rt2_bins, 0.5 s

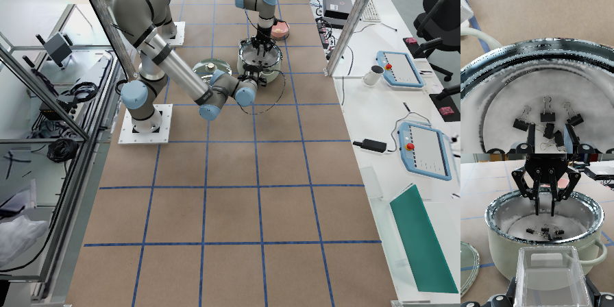R 549 -188 148, 20 87 -46, 97 -22 0, 64. L 605 31 113, 0 0 -100, 92 -40 0, 32. Camera 429 -1113 1015, 0 48 -88, 100 0 0

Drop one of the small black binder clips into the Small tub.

0 128 128 128 128 128 128 185 128 128 111 128 128 128 161
